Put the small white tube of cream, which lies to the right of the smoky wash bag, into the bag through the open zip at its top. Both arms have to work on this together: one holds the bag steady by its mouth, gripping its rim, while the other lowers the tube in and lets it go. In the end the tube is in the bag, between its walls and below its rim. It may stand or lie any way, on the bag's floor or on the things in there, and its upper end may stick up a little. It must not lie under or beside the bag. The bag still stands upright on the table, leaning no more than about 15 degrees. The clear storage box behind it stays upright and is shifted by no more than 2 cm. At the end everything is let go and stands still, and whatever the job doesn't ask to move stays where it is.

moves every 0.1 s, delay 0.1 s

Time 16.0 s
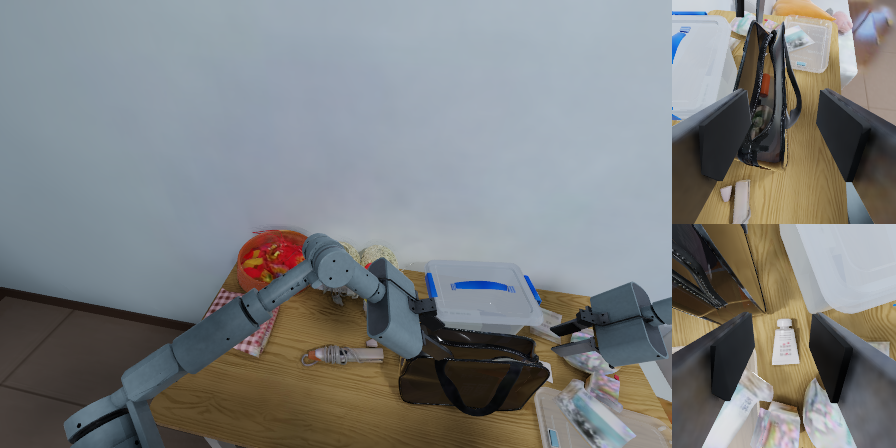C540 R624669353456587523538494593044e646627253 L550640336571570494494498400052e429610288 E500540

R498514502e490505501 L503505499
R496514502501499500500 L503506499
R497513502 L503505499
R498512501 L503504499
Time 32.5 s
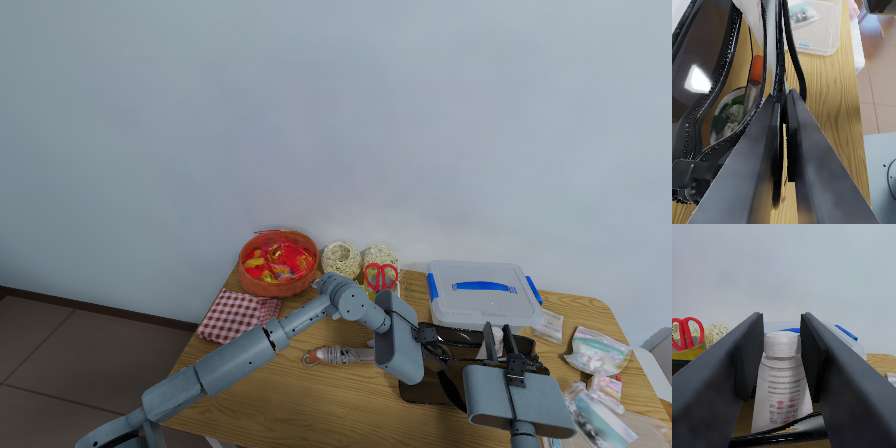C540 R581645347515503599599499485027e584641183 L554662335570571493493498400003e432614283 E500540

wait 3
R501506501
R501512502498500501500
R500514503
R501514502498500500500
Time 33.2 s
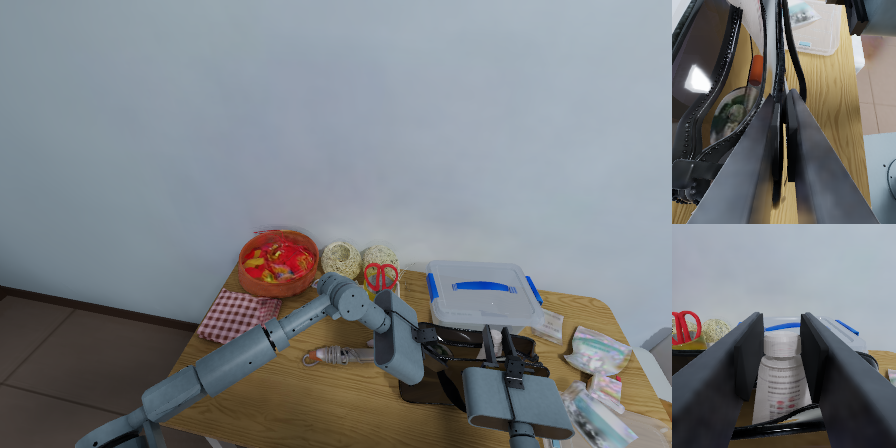C540 R582649348515504599599500485027e585642183 L554662335570571493493498400003e432614283 E500540

R500514502498499500500
R501513502498500501500
R501509502
R500508500491500501500
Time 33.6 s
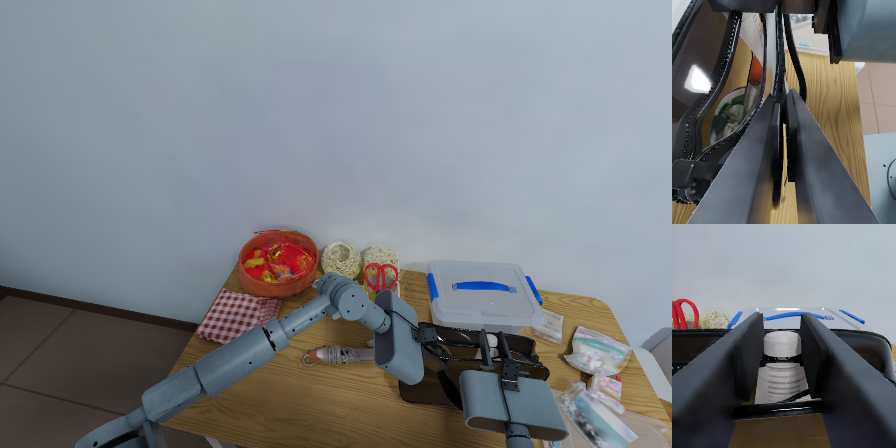C540 R582654348515507599599499485027e582641185 L554662335570571493493498400003e432614283 E500540

R500508499483500502500
R502507497482502506500
R502509495482503506500e457481517
R505513495478501503500e499504516
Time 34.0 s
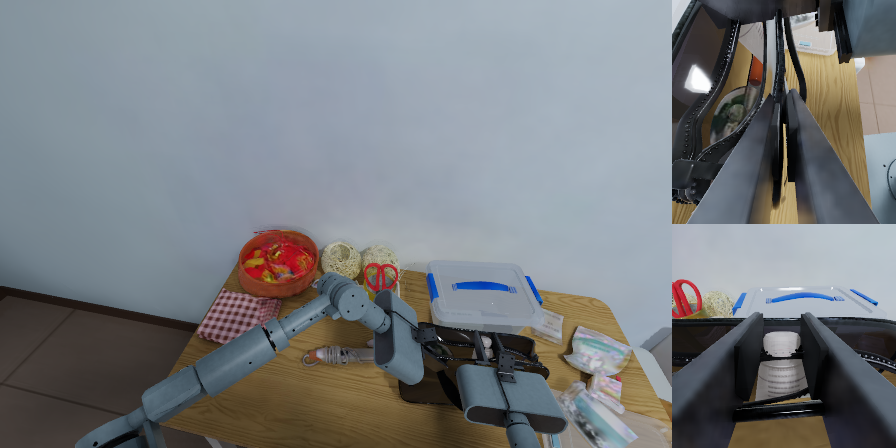C540 R579656349512526596599501488027e551631188 L554662335570571493493498400003e432614283 E500540

R510518493474502502500e500507524
R515516492473504502500e500509533
R511510496478503501500
R504503502484501502500
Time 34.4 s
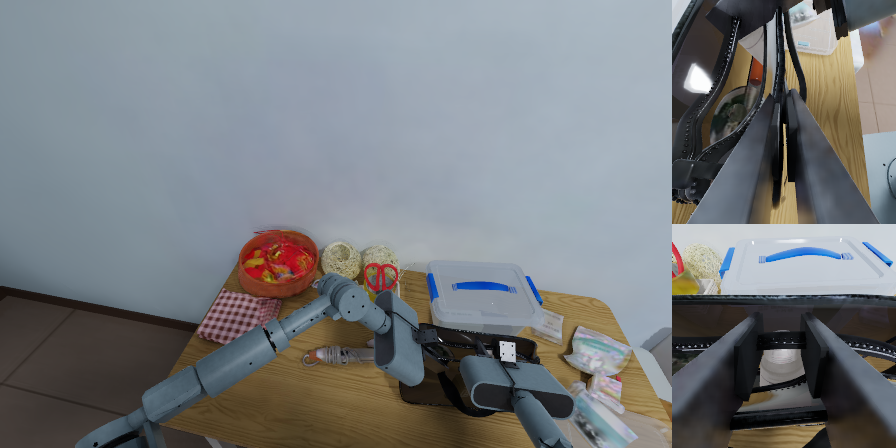C540 R581662347511556582599500486027e550633199 L554662334570571493492498400003e432614283 E500540

R501505503484501503500e507509542
R501508502484501503500e514510541
R502506504488500502500
R501505504490500501500
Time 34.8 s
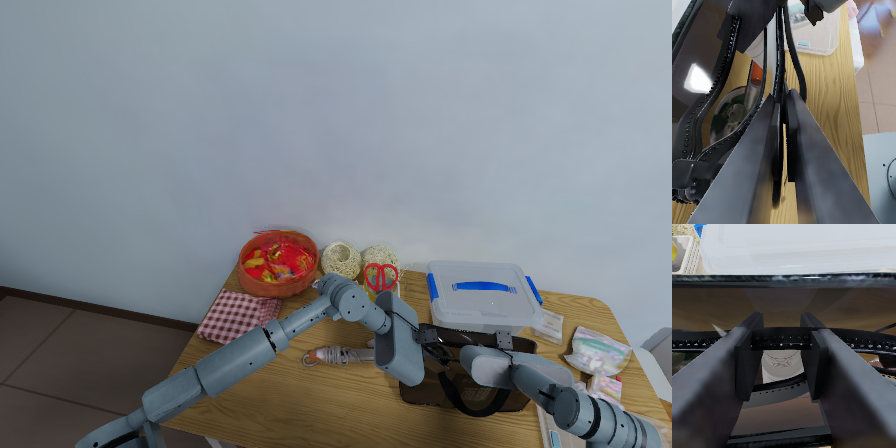C540 R581666347509575565599500486027e552636215 L554662334570571493492498400003e432614283 E500540

R500507502491500501500e521509524
R501507502492500502500e530513520
R503507501493500501500
R502505502494500500500
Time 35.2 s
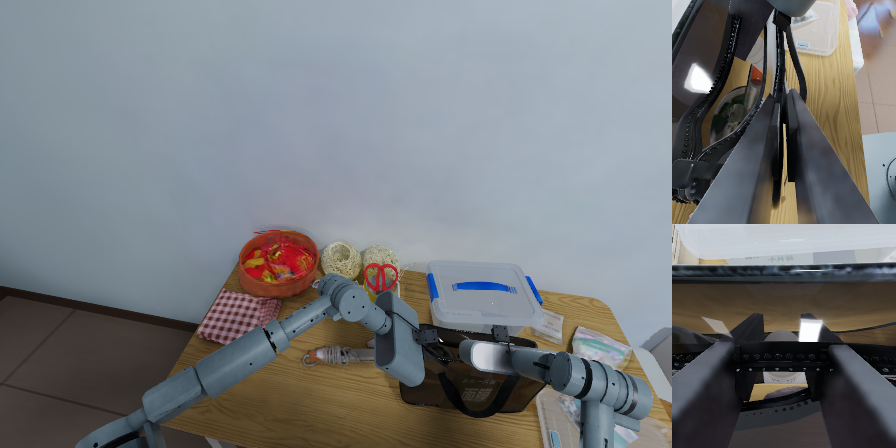C540 R581669347508584554599500486027e559639226 L554662334570571493492498400003e433614283 E500540

R500506501494500501500e524507516
R500505501495500501500e531510513
R504505500496500500500
R502504501497500500500
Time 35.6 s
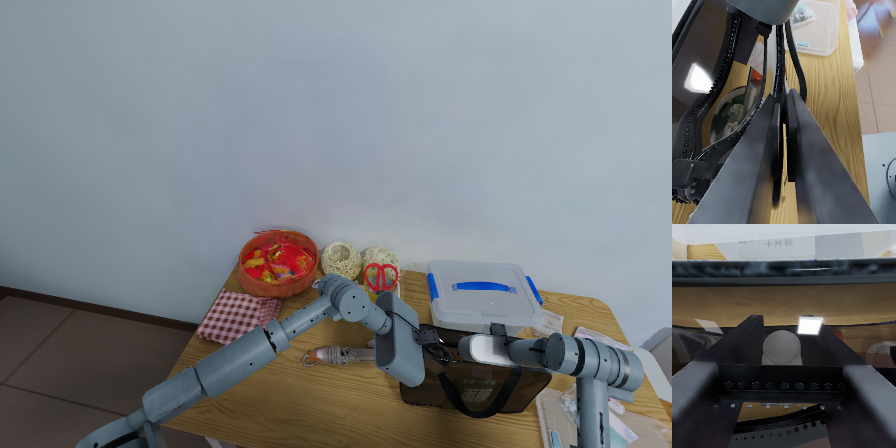C540 R582672347507588547599500485027e567641233 L554662334570571493492498400003e433614283 E500540

R500505500497500500500e520505507
R500504500497500501500e525507507
R502503501
R501503500498500500500
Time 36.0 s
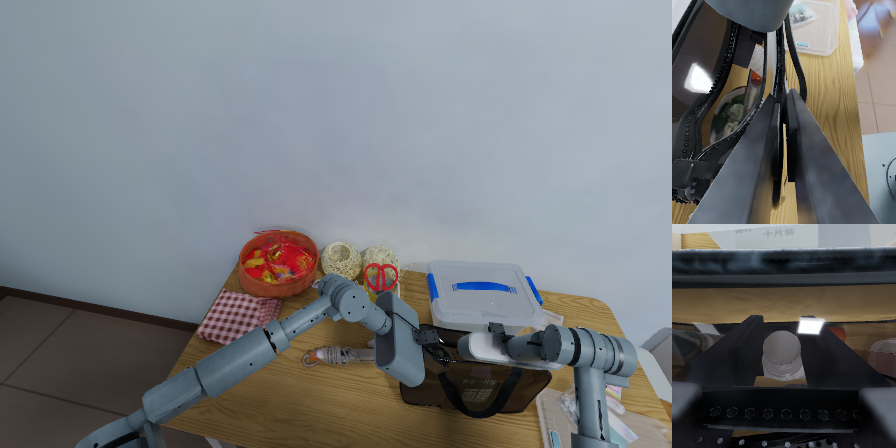C540 R582674347506590543599500486027e573642236 L554662334570571493492497400003e433614283 E500540

R500503499
R500502500498500500500e515503505
R500503500e518503506
R503503501499500500500
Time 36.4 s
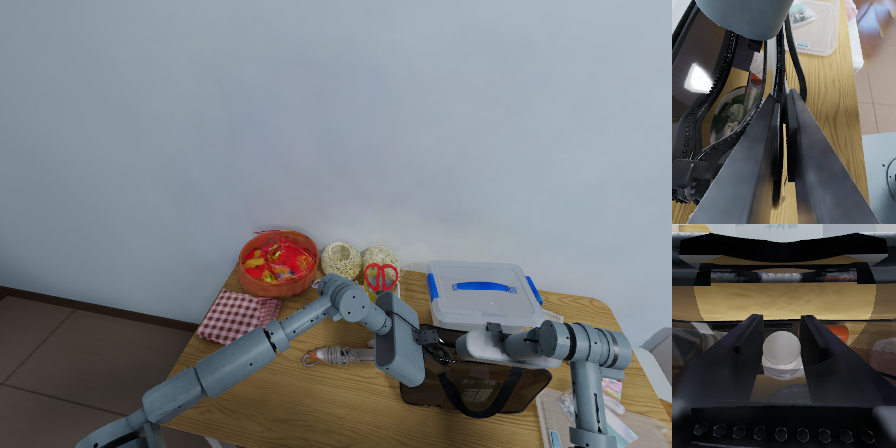C540 R581675347506591541599500486027e575643238 L554662334570571493492497400003e433614283 E500540

R501503500498500501500
R500502500
R500502500498500500500
R500503499e510501505
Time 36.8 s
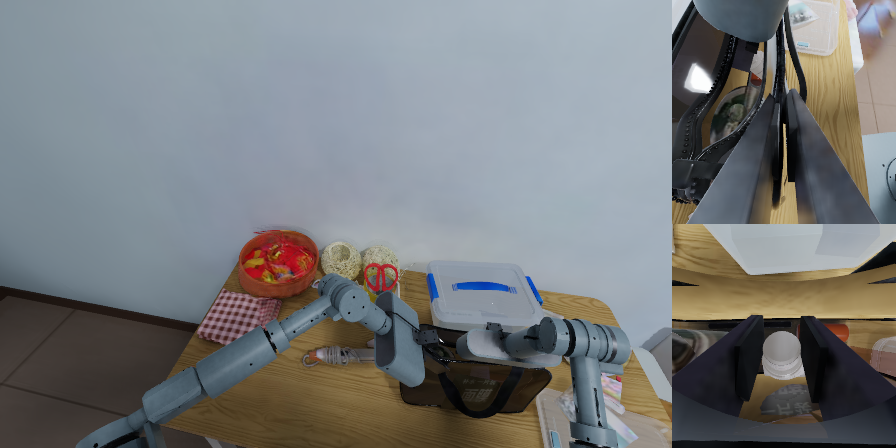C540 R581676347505592538599500486027e578643239 L554662334570571493492497400003e433614283 E500540

R500502500498500500500e511501504
R501503500
R500502500499500501500
hold
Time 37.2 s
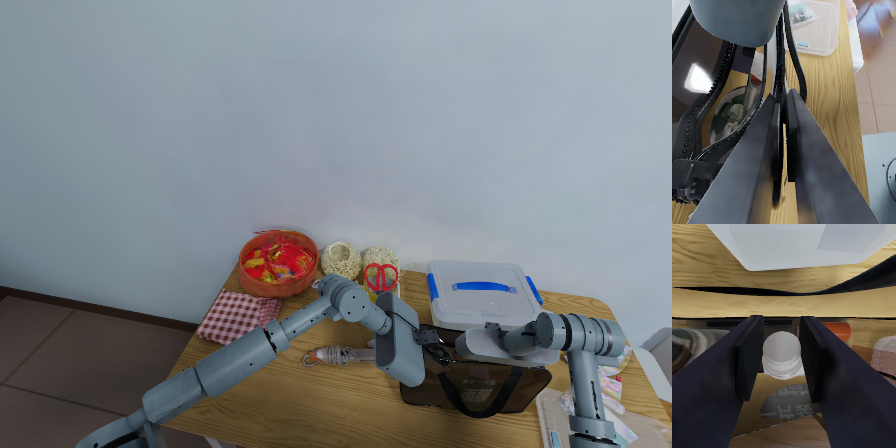C540 R581677347505593536599500486027e580643241 L554662334570571493492497400003e433614283 E500540

hold
hold
hold
R500500500500501500516
R500500500500501500516
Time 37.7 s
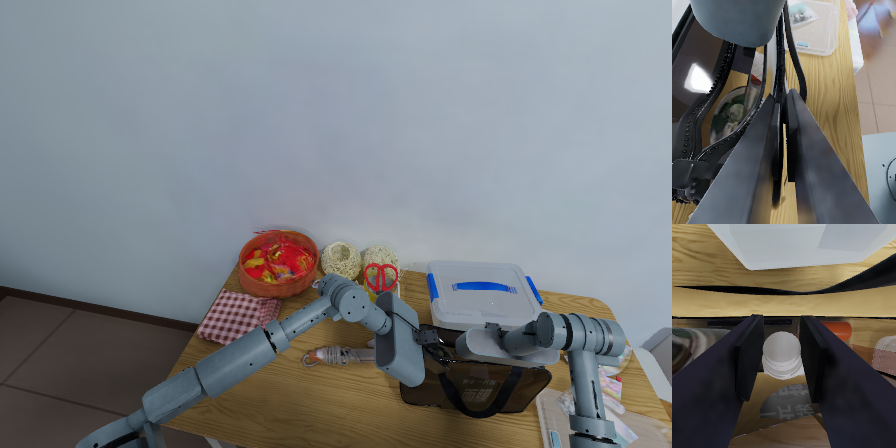C540 R581677347505593536599500486032e580643241 L554662334571571493493497400003e433614283 E500540

R500500500500500500505
hold
hold
hold
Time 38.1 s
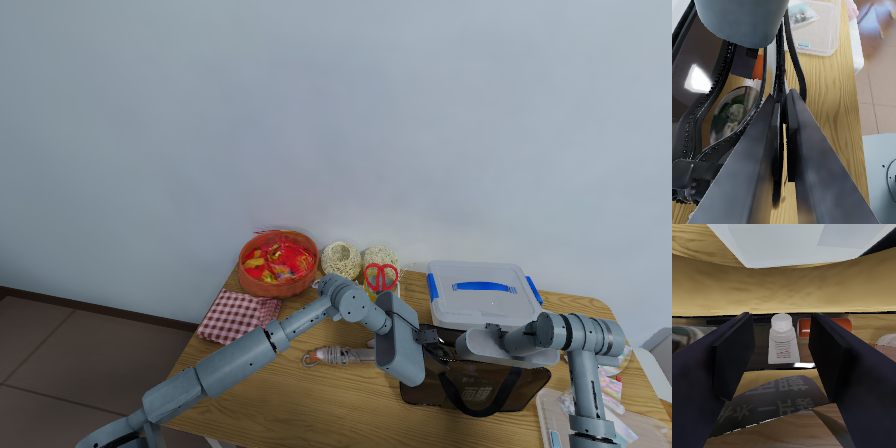C540 R581677347505593535599500485043e580643241 L554662334571571493493497400003e433614283 E500540

R500487498502500499500
R500474495505500499500
R499464494508500499500
R498458492509500498500
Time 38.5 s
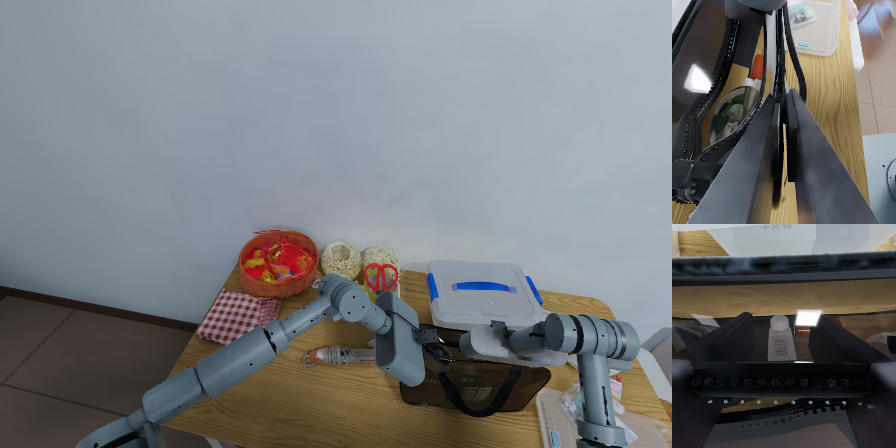C540 R582670346506591540599500485043e580643240 L554662334571571493493497400003e433614283 E500540

R498456493509500498500e506502498
R499455494509500498500e508501502
R500461498508500498500
R500467501507500499500
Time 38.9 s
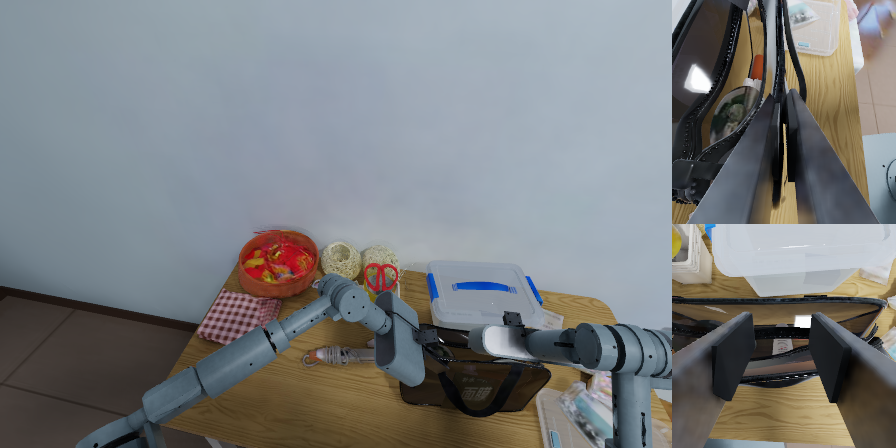C540 R581652342508586551599499485043e581644238 L554662334571571493493497400003e433614283 E500540

R500482501504500500500
R500495500
hold
hold
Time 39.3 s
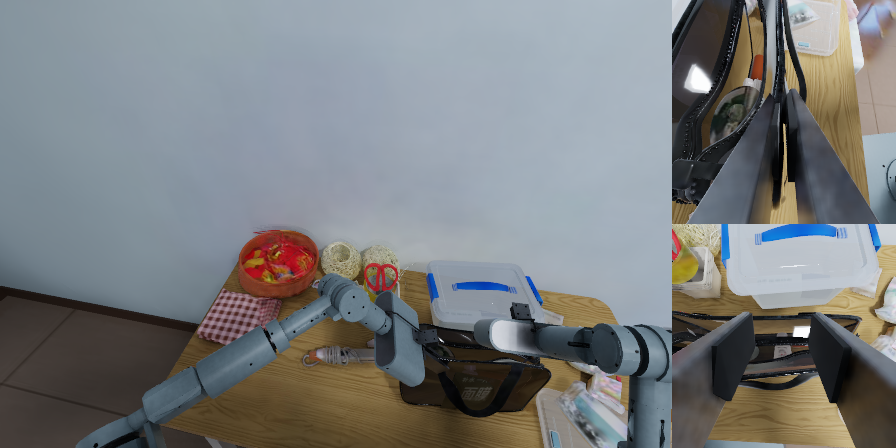C540 R581645343508583555599500485043e581643240 L554662334571571493493497400003e433614283 E500540

L500500500500500500540
L500500500500500500540
L500500500499499500525
hold
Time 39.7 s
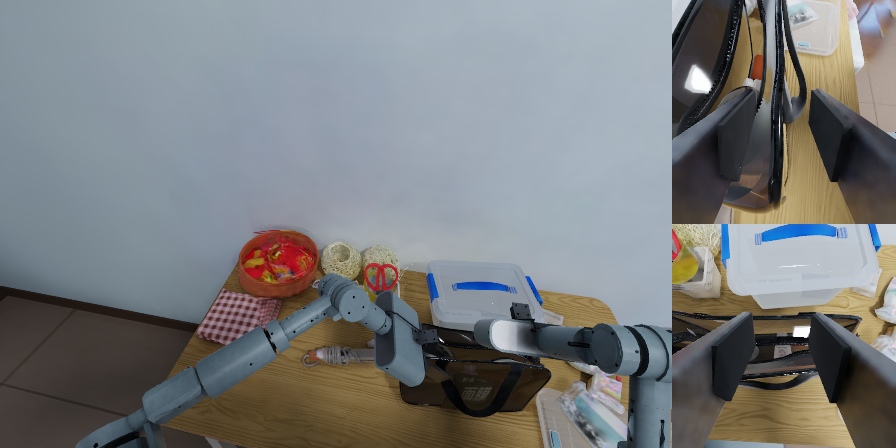C540 R581645343508583555599500485043e581643240 L554662334571571493492498400040e433614283 E500540

hold
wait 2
L494485501
L488468502
L484457504
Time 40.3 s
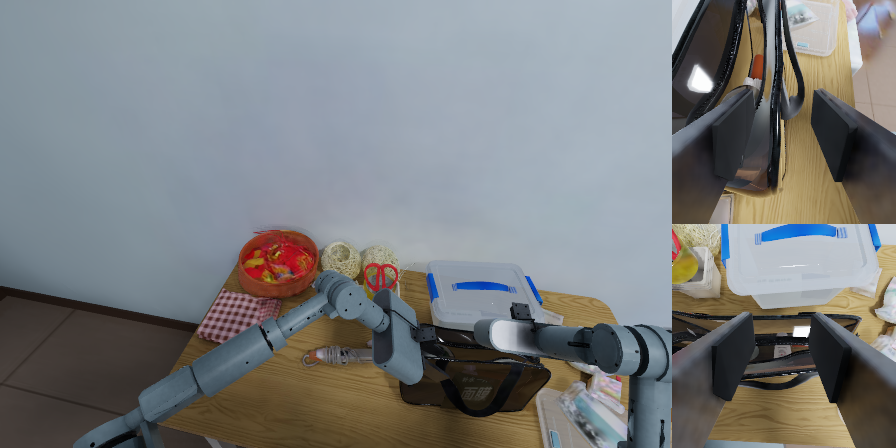C540 R581645343508583555599500485043e581643240 L553660334570571493493497400043e432614283 E500540

L480451505
L489471503
L498493502
hold
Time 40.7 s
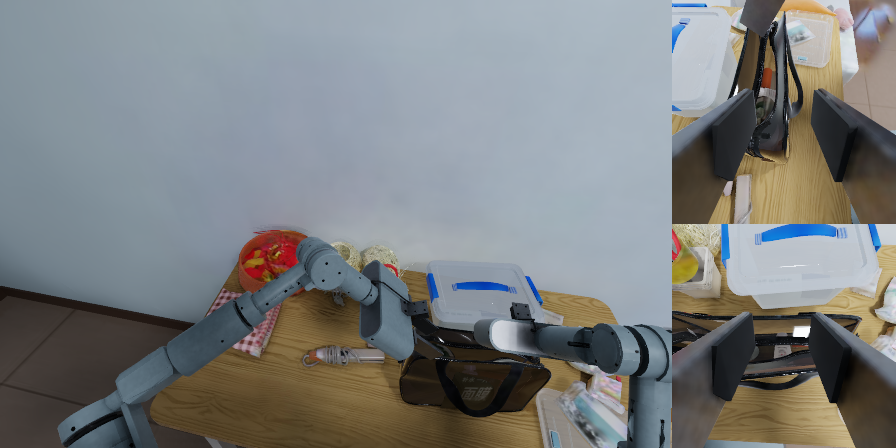C540 R581645343508583555599500485043e581643240 L547642336571570494493498400043e426611288 E500540

hold
hold
hold
hold
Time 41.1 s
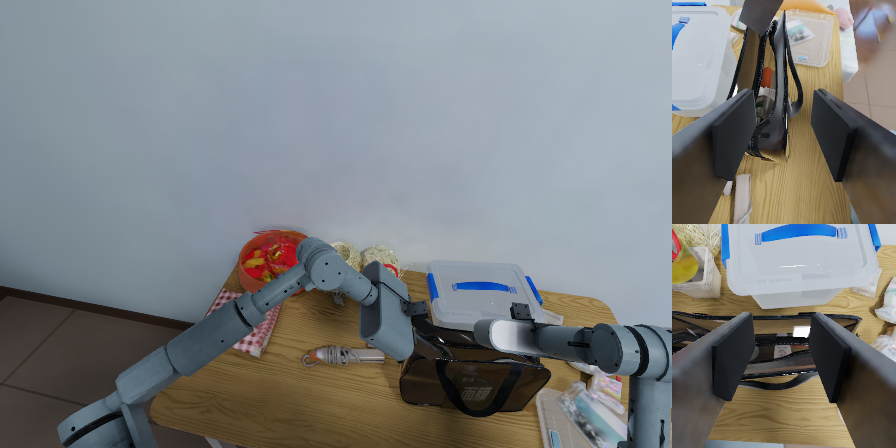C540 R581645343508583555599500485043e581643240 L547643336571571494493498400043e426611288 E500540

hold
hold
hold
hold
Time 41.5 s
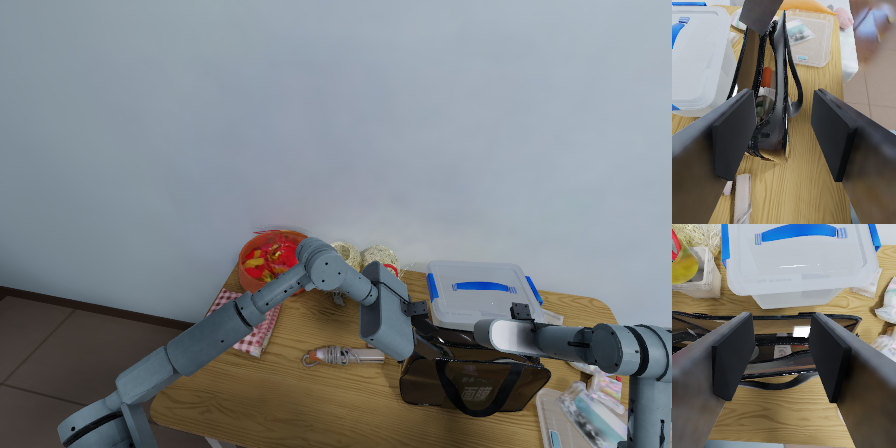C540 R581645343508583555599500485043e581643240 L547643336571571494493498400043e426611288 E500540

hold
hold
hold
hold
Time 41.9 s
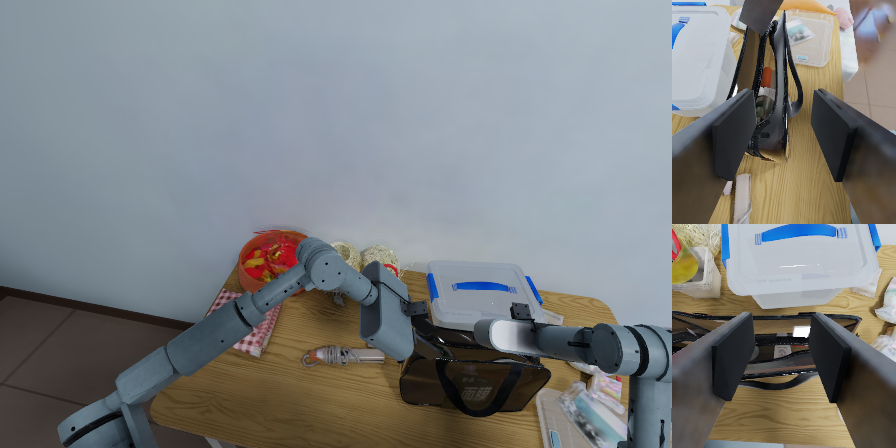C540 R581645343508583555599500485043e581643240 L547643336571571494493498400043e426611288 E500540

done
